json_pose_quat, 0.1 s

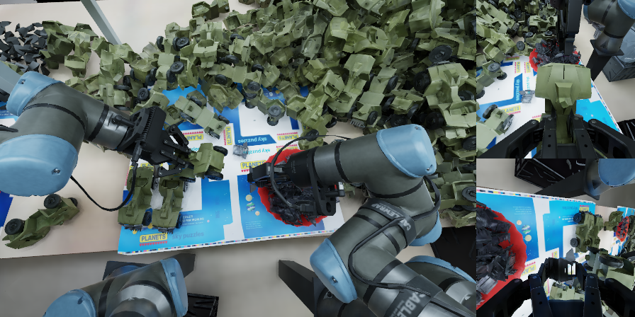R 319 -42 180, 0 64 -77, -11 76 63, 54. L 348 127 193, -6 -68 -73, -100 6 3, 19. Camera 188 2 683, 34 2 -94, 7 -100 0
{"right": {"position": [0.319, -0.042, 0.180], "rotation": [0.017, -0.054, 0.939, 0.339], "gripper": 0.054}, "left": {"position": [0.348, 0.127, 0.193], "rotation": [0.277, 0.643, -0.672, 0.241], "gripper": 0.019}}

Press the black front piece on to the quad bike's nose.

{"right": {"position": [0.319, -0.025, 0.206], "rotation": [0.017, 0.045, 0.932, 0.358], "gripper": 0.014}, "left": {"position": [0.332, 0.093, 0.158], "rotation": [0.288, 0.639, -0.668, 0.248], "gripper": 0.000}}
